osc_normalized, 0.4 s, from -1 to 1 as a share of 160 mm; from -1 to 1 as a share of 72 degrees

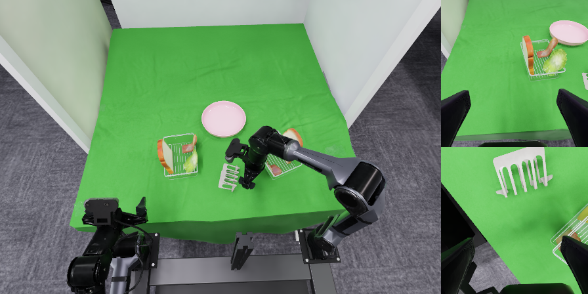R 217 -91 153, 0 6 -100, 88 -48 -3, 100. L 109 301 248, 86 -1 -51, -3 -100 -3, 100. Camera -140 28 933, 52 -2 -86, -5 -100 -1

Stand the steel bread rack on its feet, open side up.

[0.218, 0.360, -0.205, -0.021, -0.007, 0.115, -1.00, 0.000, 0.000, 0.000, 0.000, 0.000, 0.000, -1.00]
